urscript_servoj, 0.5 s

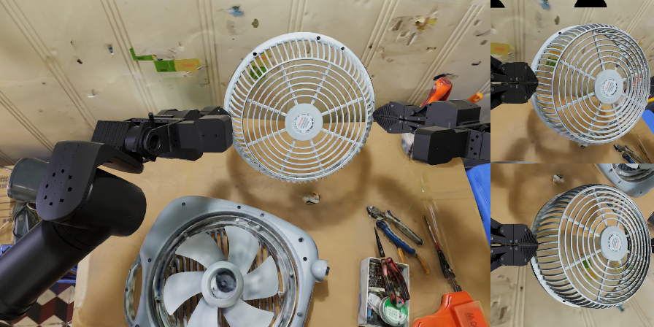R joints 14 -60 -11 -125 11 17 53, 498 -301 295, 63 35 -69, 76 -7 65, 0. L joints -43 37 -50 -119 -24 42 -56, 530 11 296, 55 -50 -67, -75 5 -66, 0. Camera 153 18 907, 41 -6 -91, -14 -99 0
servoj([0.2481, -1.0407, -0.1969, -2.1878, 0.1859, 0.3029, 0.9187]) # right
rq_move(255) # right
servoj([-0.7589, 0.6453, -0.8738, -2.0699, -0.4193, 0.7373, -0.9758]) # left
rq_move(255) # left

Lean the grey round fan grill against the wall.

servoj([0.2302, -0.9739, -0.0867, -1.8246, 0.3908, -0.0803, 0.5234]) # right
servoj([-0.7170, 0.4887, -0.9809, -1.7220, -0.5101, 0.3822, -0.5638]) # left
